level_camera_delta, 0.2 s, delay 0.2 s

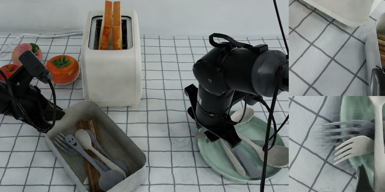R 142 479 409, 10 96 26, 52 18 -84, 31. L -173 464 438, 53 74 41, 62 -1 -78, 2. Camera 520, 2 68 73, 100 -2 0

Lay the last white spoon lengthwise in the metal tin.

R500500500500500500469 L500500500500500500498
